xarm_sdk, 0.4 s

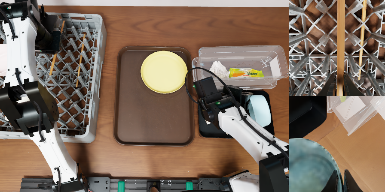R 292 -314 142, 40 -84 -36, 77 10 63, 6. L 456 349 151, 17 -2 -99, -5 -100 1, 7. Camera 26 34 896, 33 0 -94, 1 -100 0
right.set_servo_cartesian([292.2, -313.7, 141.9, 119.6, 44.0, 46.9])
right.set_gripper_position(59)
left.set_servo_cartesian([455.7, 349.3, 151.3, 179.6, -9.7, -2.9])
left.set_gripper_position(62)

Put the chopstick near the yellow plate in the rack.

right.set_servo_cartesian([305.4, -288.8, 173.7, 142.1, 15.6, 56.3])
right.set_gripper_position(0)
left.set_servo_cartesian([463.8, 348.8, 83.4, 179.6, -8.6, -2.3])
left.set_gripper_position(0)
